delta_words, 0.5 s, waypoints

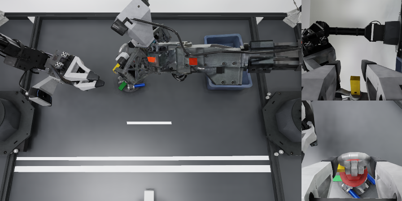R -72 486 280, -61 65 45, 59 0 81, 39. L -147 525 214, 90 -21 -39, 19 98 -7, 26. Camera 704, -1 96 29, 100 1 0

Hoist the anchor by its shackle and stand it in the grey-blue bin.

R right 30 up 70 tipaway 1 tipleft 3 close 39 L left 14 up 6 near 60 tipaway 15 cw 16 close 1
